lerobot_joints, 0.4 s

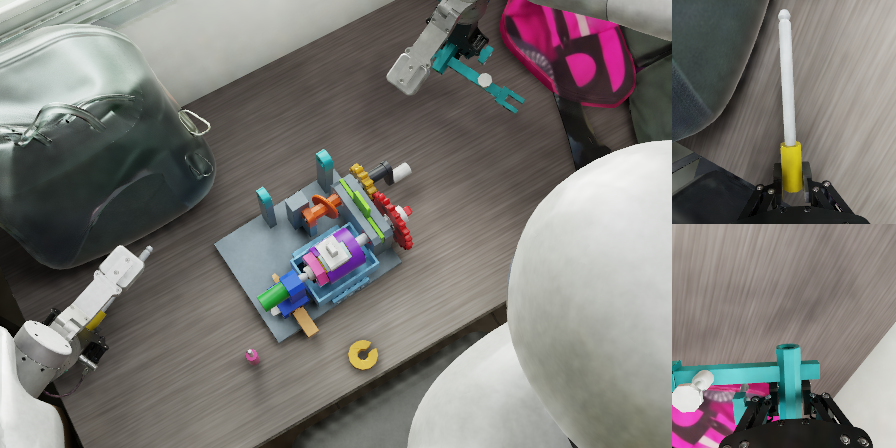R joints 75 39 -98 -69 -8 9 67, 511 -277 144, 9 -9 -99, 92 40 5, 20. L joints -28 65 55 -84 -11 24 -38, 427 373 84, 33 -15 -93, -88 -40 -25, 17. Camera 52 198 1220, 27 -16 -95, -51 -86 0
{"right_j1.pos": 75.5, "right_j2.pos": 39.3, "right_j3.pos": -98.0, "right_j4.pos": -68.9, "right_j5.pos": -7.6, "right_j6.pos": 9.2, "right_j7.pos": 67.4, "right_grip.pos": 28, "left_j1.pos": -28.2, "left_j2.pos": 64.8, "left_j3.pos": 54.8, "left_j4.pos": -84.1, "left_j5.pos": -10.6, "left_j6.pos": 23.9, "left_j7.pos": -38.3, "left_grip.pos": 25}

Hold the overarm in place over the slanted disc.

{"right_j1.pos": 79.8, "right_j2.pos": 37.3, "right_j3.pos": -100.2, "right_j4.pos": -72.7, "right_j5.pos": 0.1, "right_j6.pos": 16.0, "right_j7.pos": 68.0, "right_grip.pos": 0, "left_j1.pos": -25.3, "left_j2.pos": 66.1, "left_j3.pos": 55.0, "left_j4.pos": -92.5, "left_j5.pos": -7.9, "left_j6.pos": 24.4, "left_j7.pos": -30.3, "left_grip.pos": 0}
